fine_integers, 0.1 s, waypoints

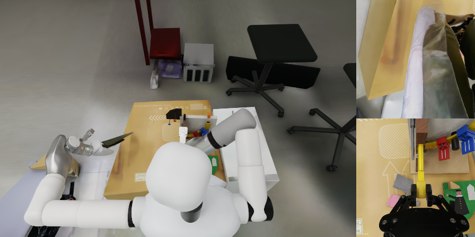R 390 -3 174, 68 -7 -73, -10 -100 1, 16. L 384 417 113, 19 -48 -86, 19 -84 51, 70. Camera -160 33 1250, 56 -1 -83, -4 -100 -1
39008,-285,17391,28734,-1317,11455,1572,38371,41741,11306,25917,3258,1837,7040

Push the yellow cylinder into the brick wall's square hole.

39116,-279,17465,28729,-1307,11479,0,38402,41793,11321,25912,3270,1833,7040
